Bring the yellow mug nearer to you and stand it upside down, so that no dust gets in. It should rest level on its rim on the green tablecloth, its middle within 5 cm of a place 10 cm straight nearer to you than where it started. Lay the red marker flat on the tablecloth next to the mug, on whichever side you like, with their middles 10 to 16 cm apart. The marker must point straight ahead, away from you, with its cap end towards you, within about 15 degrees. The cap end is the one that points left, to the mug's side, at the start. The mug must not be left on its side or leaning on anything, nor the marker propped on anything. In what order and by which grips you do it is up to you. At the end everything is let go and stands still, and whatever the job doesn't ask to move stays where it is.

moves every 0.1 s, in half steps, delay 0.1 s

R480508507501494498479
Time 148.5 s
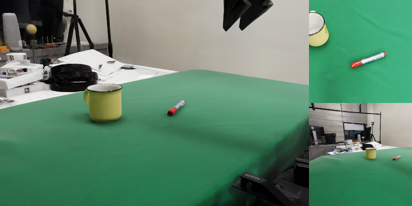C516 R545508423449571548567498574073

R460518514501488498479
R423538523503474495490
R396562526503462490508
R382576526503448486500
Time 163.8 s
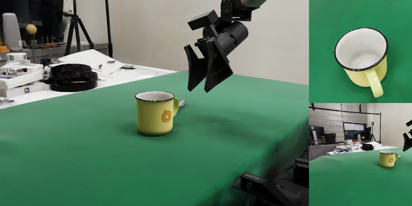C516 R523546426430555454455515588075

R472502517523474529500
R481494514515486518500
R485496510509492509500
R489500508506496506500
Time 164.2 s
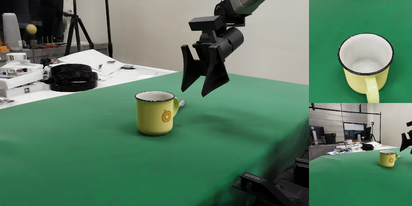C516 R520547427429550450443501582075

R493504505
R495504502
R495504502
R497502501
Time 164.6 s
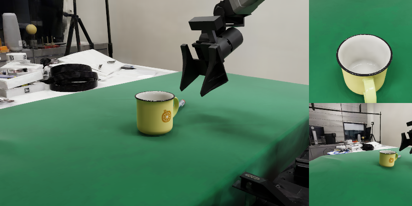C516 R520547428429549450442499581075

hold
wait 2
R489506499500496500500
R479514497500490500500
R473522494500488500500
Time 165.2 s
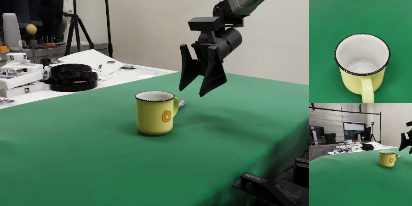C516 R519547429429549449441499581075

R470526483500486500500
R471524479500486500500
R472520480500486500500
R474518481500490500500
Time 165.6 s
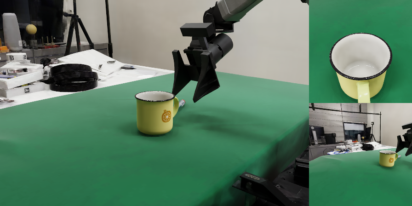C516 R514551427433549445436499577075

R478518483500492500500
R484514484
R485512487
R486510488
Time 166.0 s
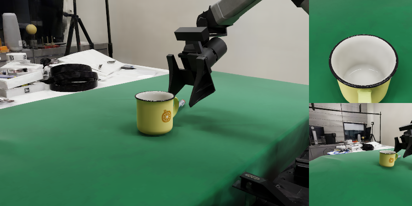C516 R512553425435549442433499574075

R486512483
R488514480
R491516475494500494500
R498516476492502493500
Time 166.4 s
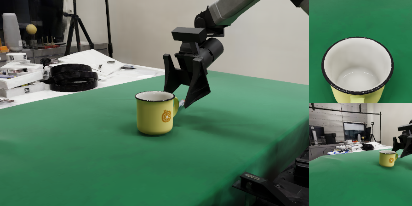C516 R508553425434549443432495574075

R504516477492502493500
R507514479492502493500
R508510482492502493500
R508508482494500494500
